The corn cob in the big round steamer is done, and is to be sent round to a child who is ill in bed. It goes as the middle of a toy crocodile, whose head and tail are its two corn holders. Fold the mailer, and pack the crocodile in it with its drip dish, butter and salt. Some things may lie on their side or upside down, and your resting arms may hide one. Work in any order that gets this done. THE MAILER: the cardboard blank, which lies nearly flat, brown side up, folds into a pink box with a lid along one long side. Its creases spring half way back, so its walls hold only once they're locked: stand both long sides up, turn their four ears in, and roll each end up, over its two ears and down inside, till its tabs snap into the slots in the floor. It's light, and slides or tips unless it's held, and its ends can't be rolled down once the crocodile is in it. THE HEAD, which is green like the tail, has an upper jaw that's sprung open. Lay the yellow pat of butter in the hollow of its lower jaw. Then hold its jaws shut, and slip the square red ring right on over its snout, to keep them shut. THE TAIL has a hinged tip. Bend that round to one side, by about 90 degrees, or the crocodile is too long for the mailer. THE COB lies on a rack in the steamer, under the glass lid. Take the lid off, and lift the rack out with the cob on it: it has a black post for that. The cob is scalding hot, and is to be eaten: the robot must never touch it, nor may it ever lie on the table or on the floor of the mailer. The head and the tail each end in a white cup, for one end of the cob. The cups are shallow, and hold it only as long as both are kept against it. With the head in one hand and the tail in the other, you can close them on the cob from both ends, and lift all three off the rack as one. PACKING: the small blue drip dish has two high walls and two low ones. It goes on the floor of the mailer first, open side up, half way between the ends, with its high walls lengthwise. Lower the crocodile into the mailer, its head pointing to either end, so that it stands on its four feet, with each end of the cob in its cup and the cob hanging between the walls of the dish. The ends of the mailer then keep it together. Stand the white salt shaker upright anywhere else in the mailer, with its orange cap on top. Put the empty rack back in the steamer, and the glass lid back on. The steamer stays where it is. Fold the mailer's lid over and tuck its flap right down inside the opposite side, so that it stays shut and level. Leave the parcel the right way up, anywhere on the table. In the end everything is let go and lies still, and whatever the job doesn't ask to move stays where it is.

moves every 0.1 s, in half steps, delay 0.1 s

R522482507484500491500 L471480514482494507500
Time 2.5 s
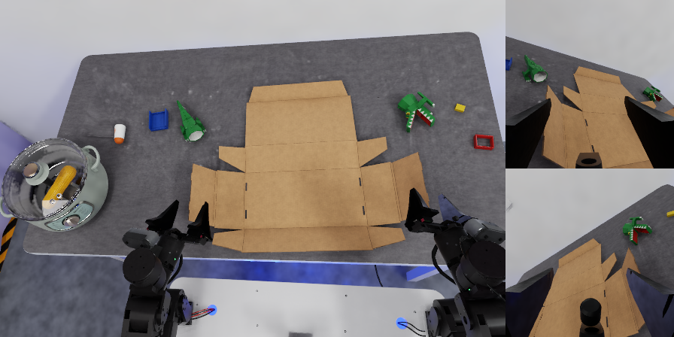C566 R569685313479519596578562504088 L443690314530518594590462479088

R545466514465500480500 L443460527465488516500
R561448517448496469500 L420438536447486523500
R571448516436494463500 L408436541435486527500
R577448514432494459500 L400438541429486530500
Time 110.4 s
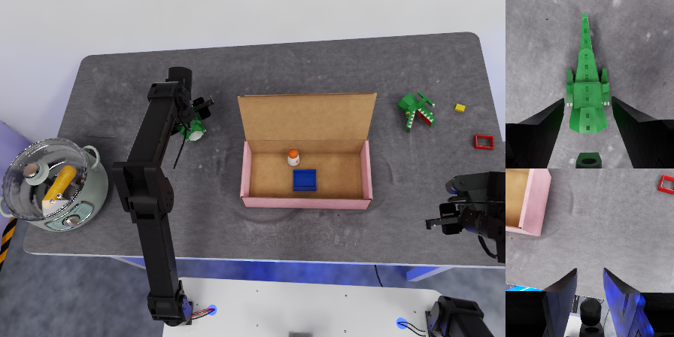C566 R583697306493591541600504509030 L426725389483595526589504545056

L496518506
L498518504
L498516506
L498516504
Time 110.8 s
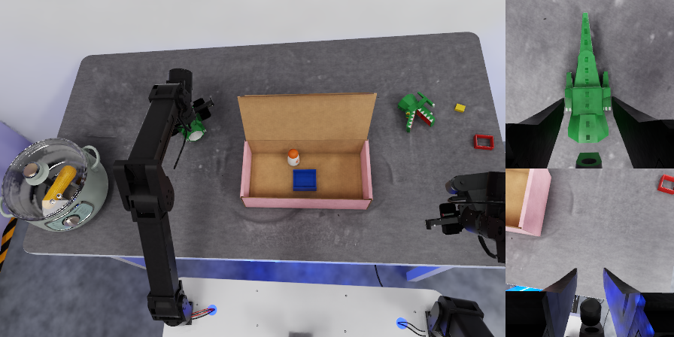C566 R583697306493591541600504509030 L425728390483595526589504545056

L498510502
hold
hold
hold
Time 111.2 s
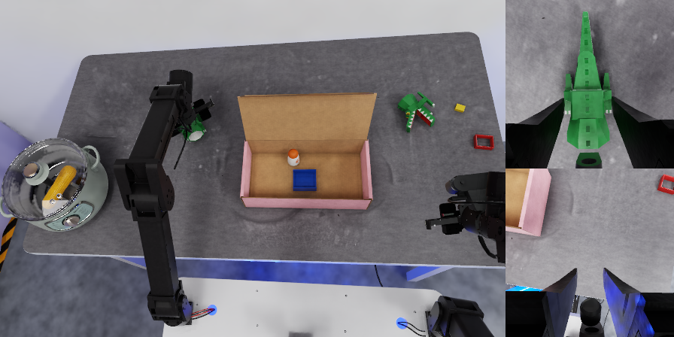C566 R583697306493591541600504509030 L425729390483595527589504545056

L500502500500500500460
L500500500500500500460
L500500500500500500460
L502500500500500500464
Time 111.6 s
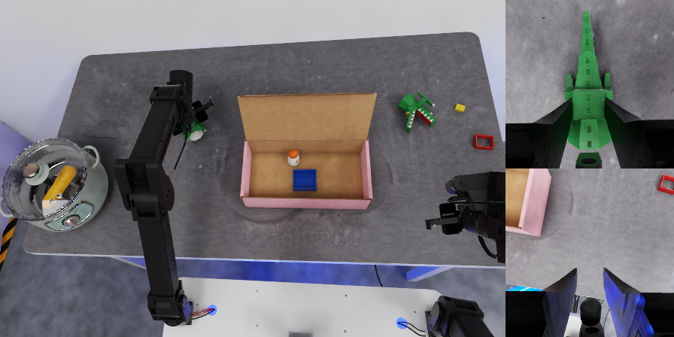C566 R583697306493591541600504509030 L425729390483595527589504545036

L500500500500500500464
L500500500500500500464
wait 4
R500500500500500500470
R500500500500500500470
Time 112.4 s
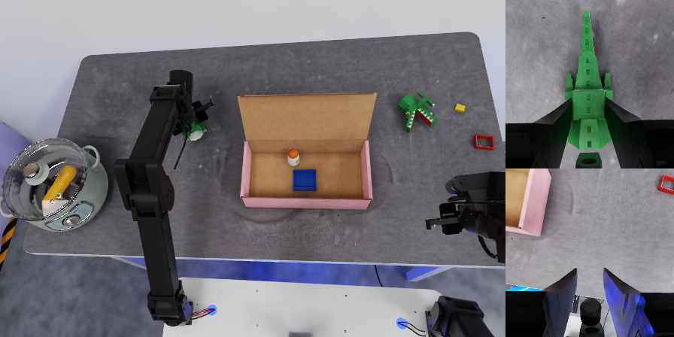C566 R583697306493591541600504509023 L425729390483595527589504545036

R500500500500500500484
hold
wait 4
L517480473502504502490
L533460448502508502490
